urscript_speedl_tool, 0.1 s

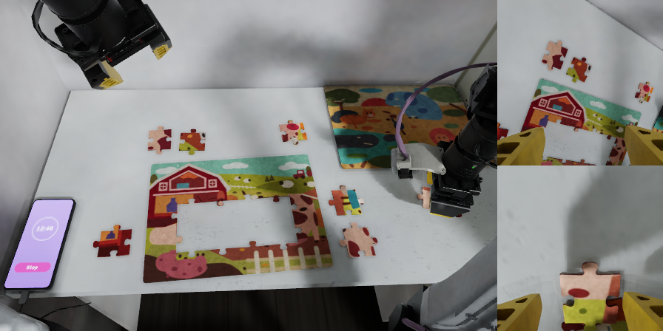R 347 541 311, 0 100 -3, 24 3 97, 56. L -147 320 382, 11 91 39, 84 -30 46, 56. Camera 571, 2 83 56, 100 -2 0

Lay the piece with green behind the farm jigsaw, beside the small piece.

speedl(in_tool([0.002, 0.000, 0.029, 0.00, 0.00, 0.00]), a=5) # right
rq_move(104) # right
speedl(in_tool([0.000, 0.000, 0.000, 0.00, 0.00, 0.00]), a=5) # left
rq_move(104) # left
